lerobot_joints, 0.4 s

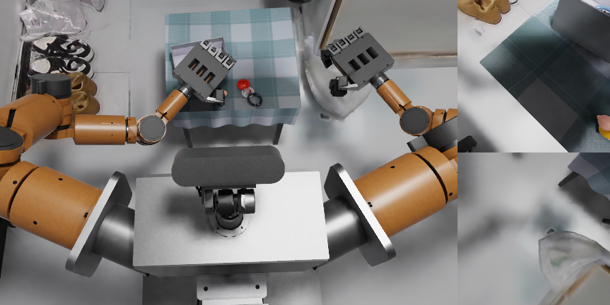R joints 98 -40 39 102 -78 -43 -63, 450 -348 124, 8 8 -99, -99 9 -7, 51, tips -94 -74 149, -105 -127 153, -80 -143 151, -37 -90 43, -19 -109 35. L joints -130 -82 -14 71 -114 49 -97, 461 19 81, 16 -2 -99, 98 -8 16, 61, tips -95 73 150, -112 136 154, -86 153 152, -37 90 42, -19 109 34. Camera -219 0 1279, 34 -1 -94, -4 -100 -1
{"right_j1.pos": 98.4, "right_j2.pos": -40.3, "right_j3.pos": 39.0, "right_j4.pos": 102.1, "right_j5.pos": -78.1, "right_j6.pos": -43.4, "right_j7.pos": -63.0, "right_grip.pos": 34, "right_thumb_x.pos": -93.9, "right_thumb_y.pos": -73.5, "right_thumb_z.pos": 149.1, "right_index_x.pos": -105.5, "right_index_y.pos": -127.4, "right_index_z.pos": 153.0, "right_middle_x.pos": -79.7, "right_middle_y.pos": -143.4, "right_middle_z.pos": 151.1, "right_ring_x.pos": -37.3, "right_ring_y.pos": -90.3, "right_ring_z.pos": 42.6, "right_little_x.pos": -18.7, "right_little_y.pos": -109.1, "right_little_z.pos": 35.4, "left_j1.pos": -129.7, "left_j2.pos": -81.8, "left_j3.pos": -14.4, "left_j4.pos": 70.9, "left_j5.pos": -114.3, "left_j6.pos": 49.0, "left_j7.pos": -96.5, "left_grip.pos": 41, "left_thumb_x.pos": -94.8, "left_thumb_y.pos": 72.6, "left_thumb_z.pos": 150.2, "left_index_x.pos": -112.0, "left_index_y.pos": 136.4, "left_index_z.pos": 153.6, "left_middle_x.pos": -85.9, "left_middle_y.pos": 152.9, "left_middle_z.pos": 152.5, "left_ring_x.pos": -36.9, "left_ring_y.pos": 90.5, "left_ring_z.pos": 42.5, "left_little_x.pos": -18.7, "left_little_y.pos": 109.2, "left_little_z.pos": 33.9}

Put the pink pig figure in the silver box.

{"right_j1.pos": 98.4, "right_j2.pos": -40.3, "right_j3.pos": 39.0, "right_j4.pos": 102.1, "right_j5.pos": -78.1, "right_j6.pos": -43.4, "right_j7.pos": -63.0, "right_grip.pos": 34, "right_thumb_x.pos": -93.1, "right_thumb_y.pos": -73.4, "right_thumb_z.pos": 149.2, "right_index_x.pos": -106.0, "right_index_y.pos": -128.0, "right_index_z.pos": 153.1, "right_middle_x.pos": -79.9, "right_middle_y.pos": -143.6, "right_middle_z.pos": 151.1, "right_ring_x.pos": -37.2, "right_ring_y.pos": -90.4, "right_ring_z.pos": 43.2, "right_little_x.pos": -18.7, "right_little_y.pos": -109.2, "right_little_z.pos": 35.7, "left_j1.pos": -129.6, "left_j2.pos": -86.3, "left_j3.pos": -16.2, "left_j4.pos": 66.6, "left_j5.pos": -113.6, "left_j6.pos": 47.5, "left_j7.pos": -95.2, "left_grip.pos": 40, "left_thumb_x.pos": -94.0, "left_thumb_y.pos": 72.3, "left_thumb_z.pos": 150.4, "left_index_x.pos": -112.1, "left_index_y.pos": 136.4, "left_index_z.pos": 153.5, "left_middle_x.pos": -86.0, "left_middle_y.pos": 153.0, "left_middle_z.pos": 152.5, "left_ring_x.pos": -36.9, "left_ring_y.pos": 90.4, "left_ring_z.pos": 42.2, "left_little_x.pos": -18.7, "left_little_y.pos": 109.3, "left_little_z.pos": 34.3}
